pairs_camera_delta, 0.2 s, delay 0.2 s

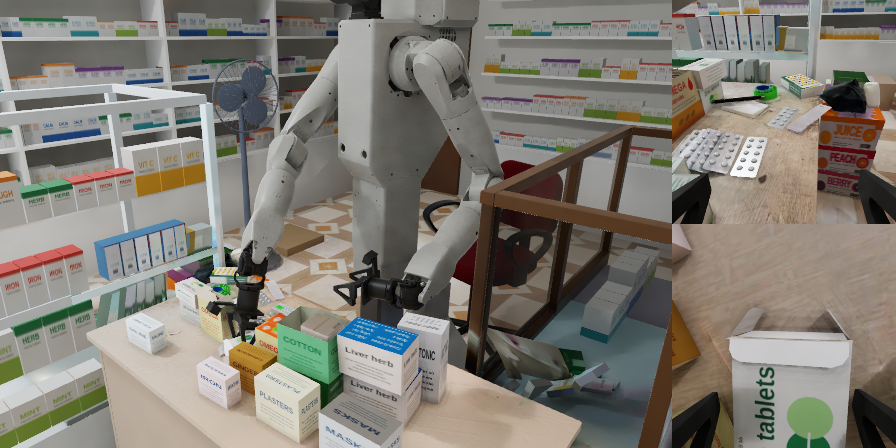R -252 314 1386, -15 99 3, -46 -10 88, 83. L 26 170 1507, -85 -10 52, 53 -29 80, 88. Base. Head 0 66. Camera 813, 0 -94 -34

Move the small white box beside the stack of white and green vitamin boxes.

R: position x=+0 y=+10 z=+5 rotation rx=+0.2 ry=+0.1 rz=+0.0 grip=+1 | L: position x=+0 y=+0 z=+0 rotation rx=+0.0 ry=+0.0 rz=+0.0 grip=+2 | base forward=+0 left=+0 turn_left=+0.0
